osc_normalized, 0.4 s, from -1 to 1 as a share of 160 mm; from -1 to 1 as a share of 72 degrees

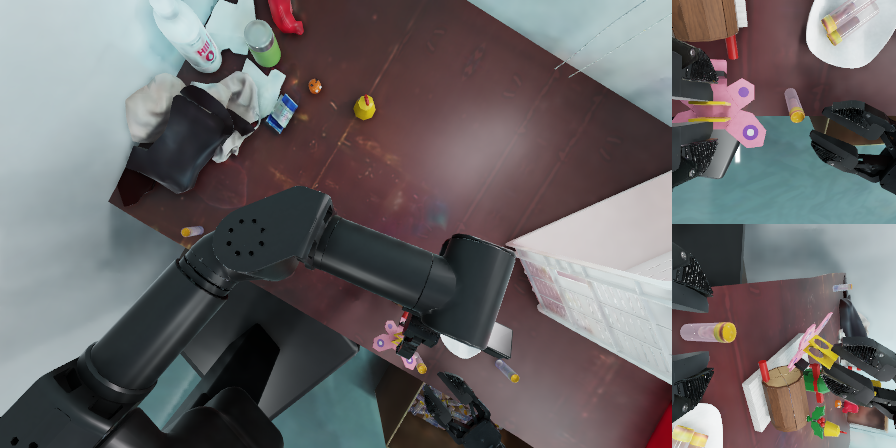R 320 -264 77, -8 91 -40, 100 9 0, 36. L 344 -91 154, -43 -44 -78, -77 -27 58, 18. Camera 406 224 778, -4 -4 -100, 77 -63 0

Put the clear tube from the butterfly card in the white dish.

[-0.016, 0.206, -0.160, -0.001, -0.001, -0.001, 0.12, 0.000, 0.000, 0.000, 0.000, 0.000, 0.000, 0.68]
